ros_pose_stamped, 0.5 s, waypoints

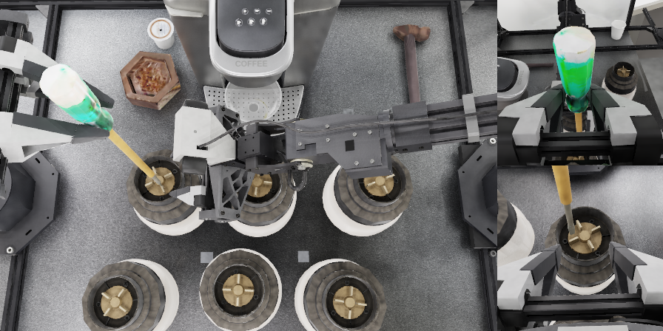R 1 115 178, -1 79 -62, 100 1 0, 50. L -14 139 439, -3 -94 -34, -100 3 -1, 23. Camera -163 -2 805, 27 2 -96, 0 -100 -2
right_pose: {position: {x: 0.0010, y: 0.1150, z: 0.1779}, orientation: {x: -0.634, y: -0.637, z: -0.307, w: 0.312}}
right_gripper: {position: 0.0498}
left_pose: {position: {x: -0.0140, y: 0.1387, z: 0.4392}, orientation: {x: 0.569, y: -0.590, z: 0.402, w: 0.409}}
left_gripper: {position: 0.0234}

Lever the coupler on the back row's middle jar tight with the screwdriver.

right_pose: {position: {x: -0.0012, y: -0.0197, z: 0.1867}, orientation: {x: -0.630, y: -0.631, z: -0.316, w: 0.324}}
right_gripper: {position: 0.0501}
left_pose: {position: {x: 0.0101, y: 0.0522, z: 0.4472}, orientation: {x: 0.552, y: -0.536, z: 0.461, w: 0.441}}
left_gripper: {position: 0.0000}
